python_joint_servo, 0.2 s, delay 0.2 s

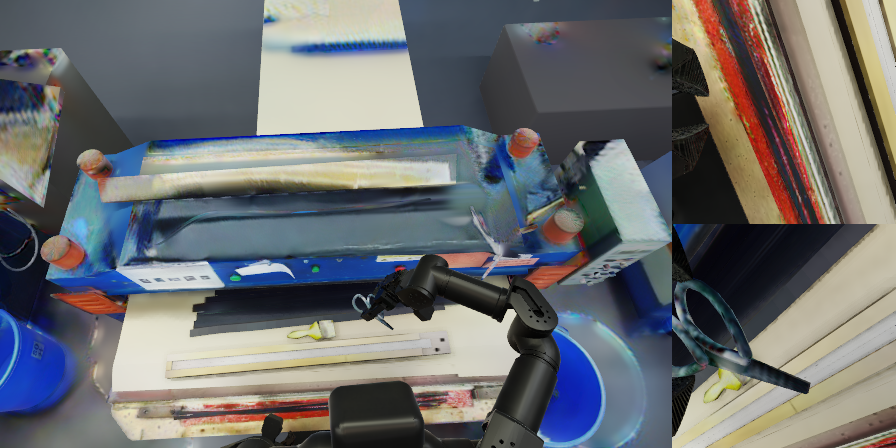R joints -81 -40 92 -98 93 -57 -1, 430 -54 192, 6 41 -91, -84 51 18, 76. L joints 60 73 -24 -133 49 9 36, 71 232 49, 36 -20 -91, -38 -92 5, 25. Camera 78 48 1450, 46 -1 -89, -5 -100 -1
right.servo_j([-1.409, -0.690, 1.608, -1.709, 1.621, -1.001, -0.026])
right.gripper.move(0.076)
left.servo_j([1.042, 1.276, -0.412, -2.323, 0.854, 0.157, 0.622])
left.gripper.move(0.025)

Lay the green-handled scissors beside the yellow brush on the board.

right.servo_j([-1.386, -0.620, 1.723, -1.636, 1.894, -0.877, -0.297])
right.gripper.move(0.059)
left.servo_j([1.119, 1.293, -0.392, -2.285, 0.878, 0.064, 0.661])
left.gripper.move(0.008)
